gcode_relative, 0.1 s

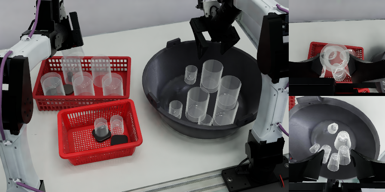R 371 -291 158, 34 18 -92, 16 -98 -13, 83. L 501 137 189, 84 -26 -48, -19 -96 19, 65. Camera -434 140 885, 67 -18 -72, -26 -97 0

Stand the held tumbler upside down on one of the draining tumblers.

T1 G91 G1 X0.0 Y0.1 Z-2.6 A-0.8 B-0.1 C0.1 S81.6
T2 G91 G1 X0.5 Y0.5 Z-3.2 A1.2 B-0.2 C-0.1 S23.9
